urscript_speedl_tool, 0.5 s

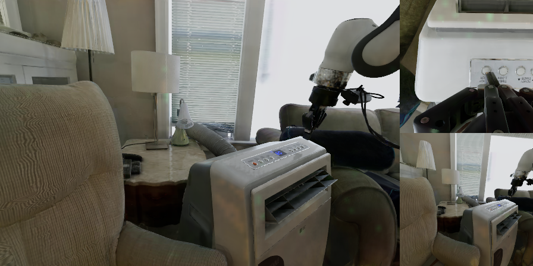R 370 167 635, -11 98 16, -79 1 -61, 0. Camera 459, 1 26 97, 100 -4 0

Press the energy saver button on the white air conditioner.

speedl(in_tool([-0.002, 0.000, 0.039, 0.00, 0.00, 0.00]), a=5)
rq_move(255)
